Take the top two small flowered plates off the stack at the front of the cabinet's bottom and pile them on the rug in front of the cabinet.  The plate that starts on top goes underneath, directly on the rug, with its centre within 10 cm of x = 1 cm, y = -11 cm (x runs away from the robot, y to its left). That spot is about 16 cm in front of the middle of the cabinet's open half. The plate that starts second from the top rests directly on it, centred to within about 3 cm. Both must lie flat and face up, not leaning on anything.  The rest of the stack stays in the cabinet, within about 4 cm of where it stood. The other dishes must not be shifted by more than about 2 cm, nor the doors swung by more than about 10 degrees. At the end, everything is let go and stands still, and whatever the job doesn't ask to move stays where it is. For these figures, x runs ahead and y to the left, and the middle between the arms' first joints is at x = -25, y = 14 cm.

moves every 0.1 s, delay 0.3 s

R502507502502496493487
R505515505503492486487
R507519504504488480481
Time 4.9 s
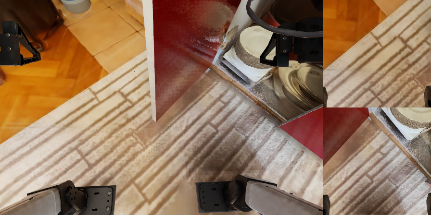C565 R568566309500589545600500501098 L429565306498588547600499505098

R509517502504487477487
R510516501505487475481
R511516502505487474486
R512517502504487474481
R513517503503487474487
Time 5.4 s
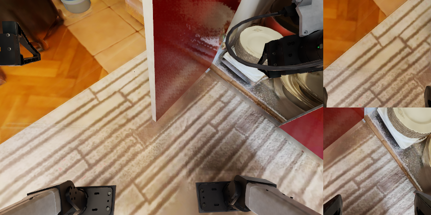C565 R569574313509586550598483513069 L429565306498588547600499505098

R512517503503487474481
R512517503503487474487
R512516503504487474481
R512516504503487473487
R511516504502487473490
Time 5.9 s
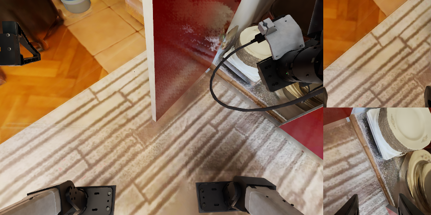C565 R572583316523576560584453527037 L429565306498588547600499505098

R510516505502487473495
R510516505502486474500
R510516506502486474500
R510516507501487474500
R511516507501487473500
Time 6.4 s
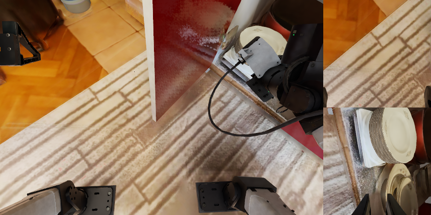C565 R576591321534560572557426535017 L429565306498588547600499505098

R514516512500489475500
R516518517499489477500
R514518521497492485500
R510516519495494491500
R506510518497496496500
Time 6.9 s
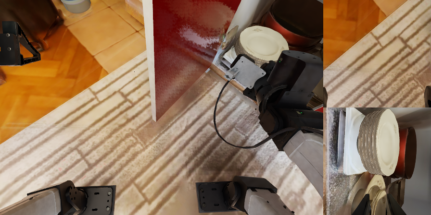C565 R580596326538543582528410534017 L429565306498588547600499505098

R506502517500497498500
R505495517
R505490516503499500500
R503485515504499500500
R504483515505499500500
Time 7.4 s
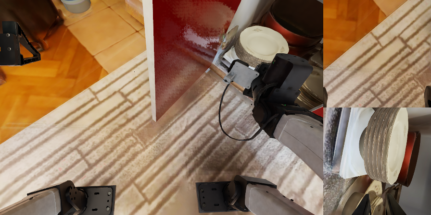C565 R584605332538545581517411541017 L429565306498588547600499505098

R505484516505499500500
R505485516505499500500
R505486517505499500500
R504485514505499500500
R503484512504499500500
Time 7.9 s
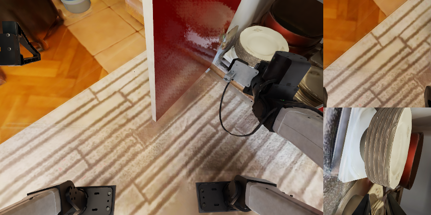C565 R585606335538546580517411542017 L429565306498588547600499505098

R502483510504499500500
R502484509505499500500
R502486508504500500500
R502487508504500500500
R502487508504500500500
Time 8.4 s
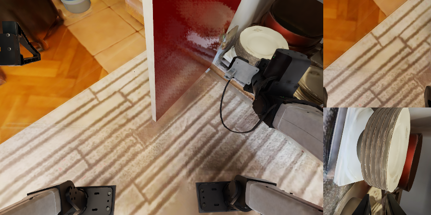C565 R586606337538545581517411542017 L429565306498588547600499505098

R502487508504500500500
R502486507504500500500
R502486508504500500500
R501487507503500500500
R501488506503500500500
R501489506503500500500
R501491505
R501490505
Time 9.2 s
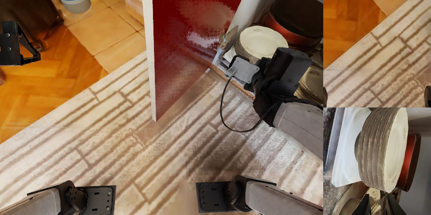C565 R586605338538544581517410541017 L429565306498588547600499505098

R501491505
R501491505
R501491505
R501491505
R501491505
R501492504
R501494503
R501497501
R500497501
R500498501
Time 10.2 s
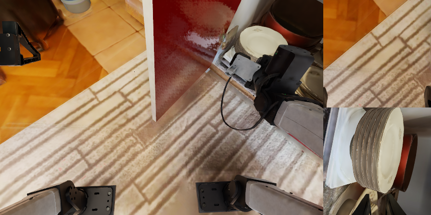C565 R586603339538543582517410540017 L429565306498588547600499505098

R501498501
R504503508
R507507514
R508510515
R507509512
R506506511
R505504509
R503503508
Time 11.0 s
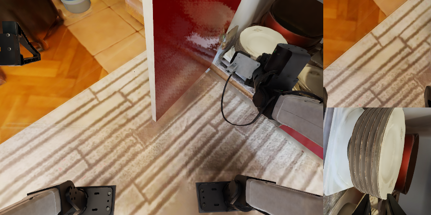C565 R589606343538543582518410539017 L429565306498588547600499505098

R503502507
R503500508
R504500509
R503499507
R502499504
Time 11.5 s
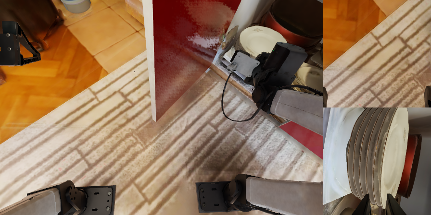C565 R590608346538543582518410539017 L429565306498588547600499505098

R501499502
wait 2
R501499503
R502499505
R503500507
R504500508
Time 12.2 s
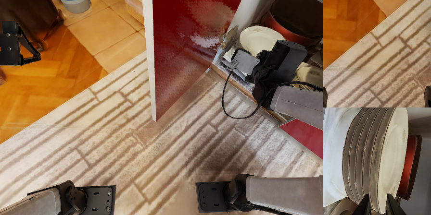C565 R591608348538543582517410539017 L429565306498588547600499505098

R503500507
R503497506
R502495505501500500500
R502495504
R503497505
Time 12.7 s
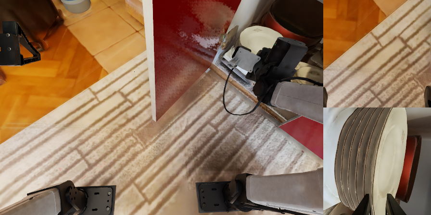C565 R592608351538542582517409539017 L429565306498588547600499505098

R503498507
R504500508
R504501508
R504501508500501500500
R504501508
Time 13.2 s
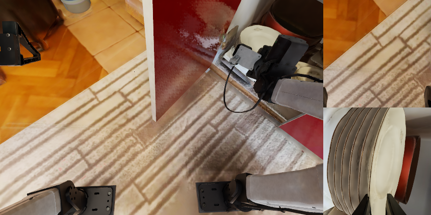C565 R593608352538542582518409539017 L429565306498588547600499505098

R503499506
R502498503
R502498501
R502498501
R502498501
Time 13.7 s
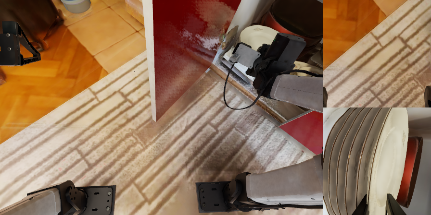C565 R594609355538543582518410539017 L429565306498588547600499505098

R501498501
R502498501
R502498501
R501498501
R501498501
R502497501
R501498501
R501498501
R501498501
R501498501
R501498501
R501498501
R501498501
R501498501
R501498500
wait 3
R500499499500500500482
R500499500500500500482
hold
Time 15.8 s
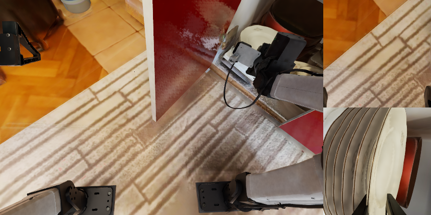C565 R594608355538543582518410539017 L429565306498588547600499505098

R500501498
R500496498
R500490498
R493471489504499498497
R487452480509499496497
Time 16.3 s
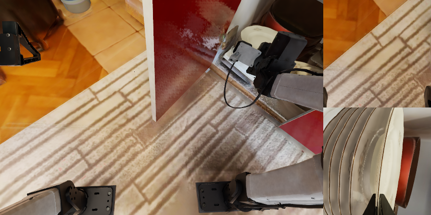C565 R594608356538542582518409538003 L429565306498588547600499505098

R480449471511499495497
R475457465510499495497
R472474462506499496497
R481491471502500498497
R482496470
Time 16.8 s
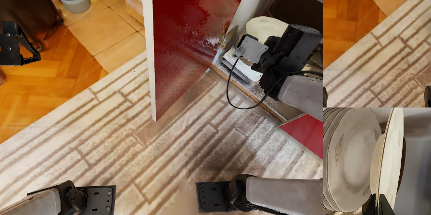C565 R590593350538534586515406530003 L429565306498588547600499505098

R480498465
R474498458
R483495469503503499497
R485499470503506500497
R484507465500509501497
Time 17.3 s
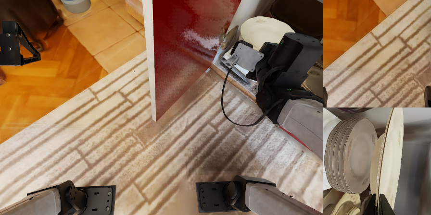C565 R582591339537534587512406532003 L429565306498588547600499505098

R479512458499511501497
R489506468501511501497
R494506469503513501497
R493512465502514501497
R487518459500514501497
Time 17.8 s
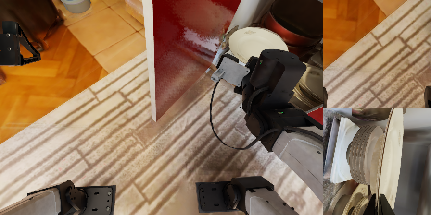C565 R571592328538536585512407533003 L429565306498588547600499505098

R495513468502513501497
R499513470504515502497
R498517468504516501497
R493523464503516501497
R499516473506515501497
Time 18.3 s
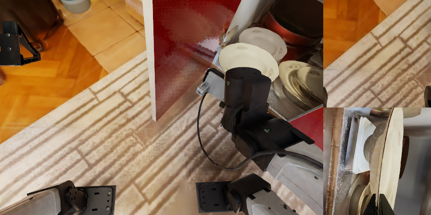C565 R563597318544539581516408536003 L429565306498588547600499505098

R501516476508516502497
R500517476509517501497
R495523474508516501497
R496506486514514504497
R494504492519514507497
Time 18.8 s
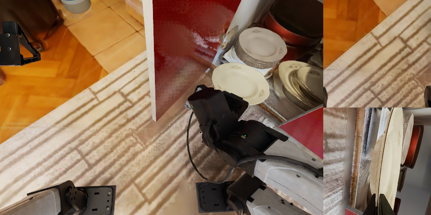C565 R557610305554546571518412544003 L429565306498588547600499505098

R493509492517513505497
R492520488514512502497
R496512492514509503497
R495515496514506504497
R495520496512502503497
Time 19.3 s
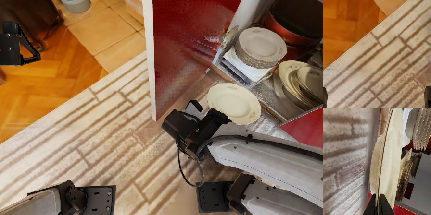C565 R554620298563547562524412542003 L429565306498588547600499505098

R496530494509500499497
R501520493506499497497
R507522492504499495497
R508524494505499495497
R511527493503498493497
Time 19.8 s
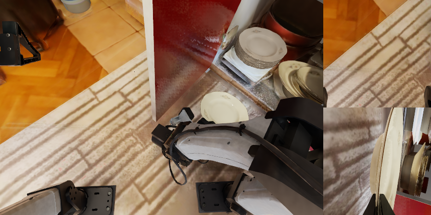C565 R549633296564546561533411533003 L429565306498588547600499505098

R513521492502498492497
R513509493502497493497
R512506494503496493497
R511505495503496493497
R513505494502496491497
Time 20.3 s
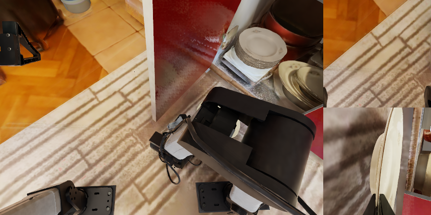C565 R548645295565547560536412530003 L429565306498588547600499505098

R514502494502497491497
R512500495502497492497
R511498496502497493497
R510500496502497494497
R509502495501497495497
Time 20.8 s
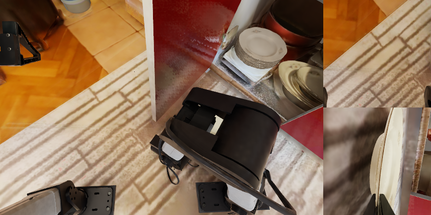C565 R548650294565545561534411530003 L429565306498588547600499505098

R510504495500497495497
R510502494500498496497
R510501492498498495497
R510501491497499495497
R510500491497499496497
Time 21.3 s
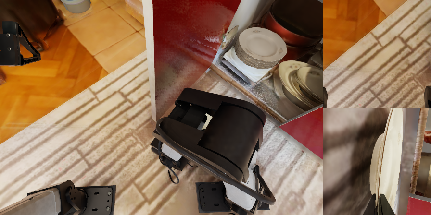C565 R549652295565542563532409527003 L429565306498588547600499505098

R510500492498499497497
R509500492498499497497
R510500492498499496497
R510500492498499496497
R510500492498499496497
R510500492498499496497
R510500492498499497497
R509500492498499497497
R508500493498500497497
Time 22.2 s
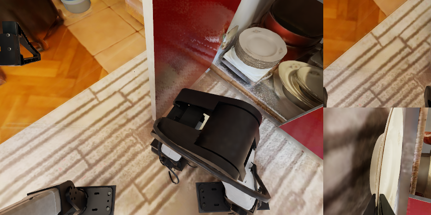C565 R549652295565541564531409527003 L429565306498588547600499505098

R507500494498500498497
R506499495
R507499495
R506499495
R507499495498500498497
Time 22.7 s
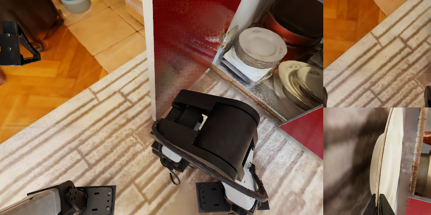C565 R550652295565541564530409527003 L429565306498588547600499505098

R506499495
R506499495
R507499495
R507499495
R507499495498500498497
R506499495498500498497
R506499495
R505499496
R505499496
R505499496
R502500499499500499514
R499500502500500500506
R499500502501500500521
R498499502501499500516
R497499501501499499510
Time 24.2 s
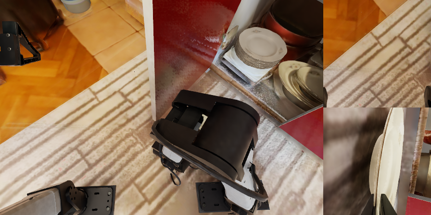C565 R550652294565541564530409528009 L429565306498588547600499505098

R497499500
R490498494
R482496488
R476496484503500503500
R474496482505502507500
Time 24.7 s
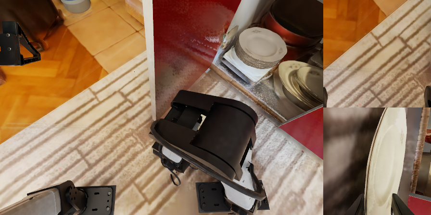C565 R550652293566541563527409530027 L429565306498588547600499505098

R479484484505503507500
R484472487505504507500
R493455498504501508500
R497444507504497510500
R511440517502492506495
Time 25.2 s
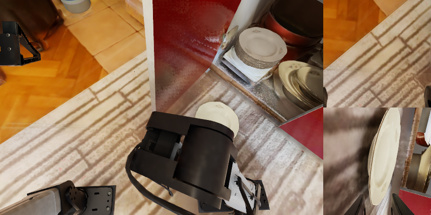C565 R543647287566538565522408532027 L429565306498588547600499505098

R526441524501489499495
R536445532500487494495
R539447537499484489500
R541455533496483481500
R542464528492484476500
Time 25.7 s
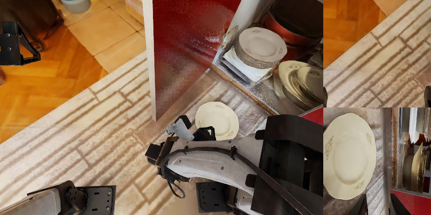C565 R546627291557546568539412526023 L429565306498588547600499505098

R543469526490484475500
R533480517487486477500
R528489517485484479500
R524494520486484484500
R524494524489484488500
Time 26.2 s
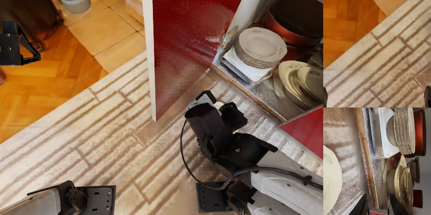C565 R559610305551540577539410520021 L429565306498588547600499505098

R512499518490485491500
R510500521492485493500
R513497527494486496500
R519494532495487497500
R509490527497487498500
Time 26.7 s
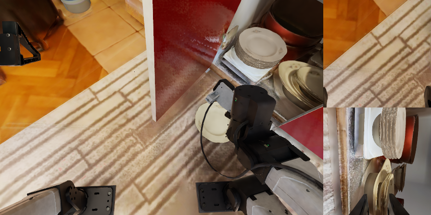C565 R572605313549539578525408530021 L429565306498588547600499505098

R506486532501487499500
R509486537502489499500
R515489539501491499500
R510490531501492499500
R507490528502493499500
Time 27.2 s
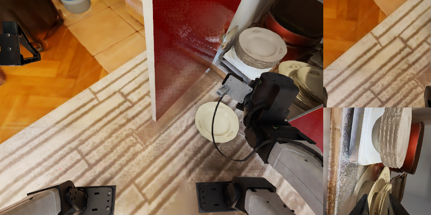C565 R581607322543544579521410538021 L429565306498588547600499505098

R505491527503494499500
R506492526503496499500
R505492522503497499500
R505490519503497499500
R505489517503498499500
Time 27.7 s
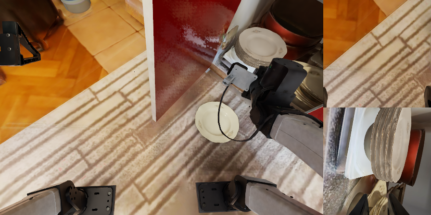C565 R585608333539545580519411540021 L429565306498588547600499505098

R504488514503498498500
R504488513503498498500
R505489513503498499500
R505489514503499499500
R505489515503499499500
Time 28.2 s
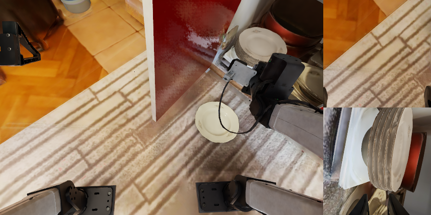C565 R587610338538545581519411541021 L429565306498588547600499505098

R504489512503499499500
R503488509503499499500
R502487507503498499500
R502487507503498499500
R502487507503499499500
